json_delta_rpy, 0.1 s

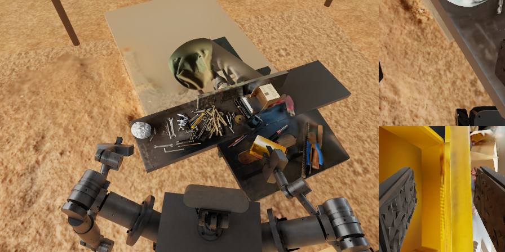R 441 -299 84, 89 13 -43, 45 -20 87, 37. L 365 447 119, 56 1 -83, 2 -100 0, 78. Camera -171 41 1240, 53 6 -85, 11 -99 0

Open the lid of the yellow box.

{"right": {"position": {"x": -0.4, "y": 0.1, "z": -0.6}, "grip": 0.09}}
